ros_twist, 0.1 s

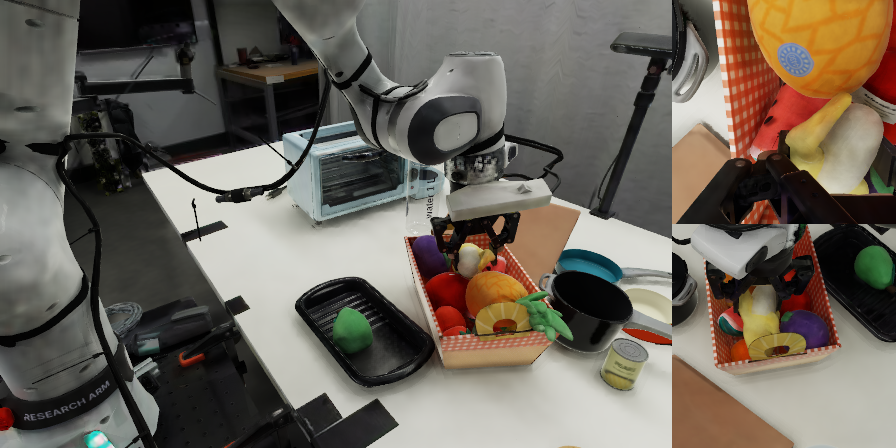R 601 -106 96, 11 -8 -99, -83 55 -13, 60. Camera 95 -462 512, 46 74 -50, 83 -55 -4

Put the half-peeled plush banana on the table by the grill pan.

twist: {linear: {x: 0.001, y: 0.000, z: 0.211}, angular: {x: 0.00, y: 0.00, z: 0.00}}
gripper: {position: 0.020}
